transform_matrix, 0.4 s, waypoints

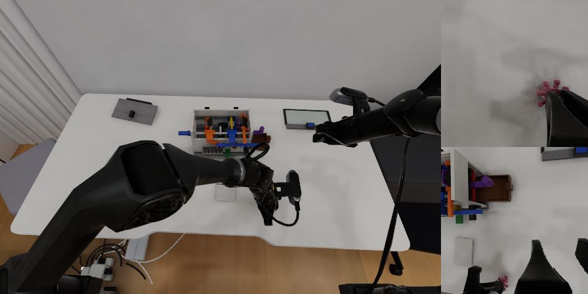R 369 -272 204, 37 25 -89, 4 -97 -26, 40. L 231 -146 48, 0 -34 -94, -100 1 0, 7. Camera 22 -2 684, 54 2 -84, 3 -100 0
right matrix: 0.927 0.038 0.372 0.369 -0.061 -0.966 0.251 -0.272 0.369 -0.256 -0.894 0.204; gripper: 0.040
left matrix: -0.013 -1.000 -0.001 0.231 -0.941 0.012 -0.338 -0.146 0.338 -0.003 -0.941 0.048; gripper: 0.007

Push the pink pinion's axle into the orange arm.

right matrix: 0.929 0.040 0.367 0.369 -0.061 -0.964 0.258 -0.272 0.364 -0.262 -0.894 0.204
left matrix: 0.090 -0.995 -0.047 0.234 -0.936 -0.068 -0.346 -0.139 0.341 0.075 -0.937 0.090; gripper: 0.000
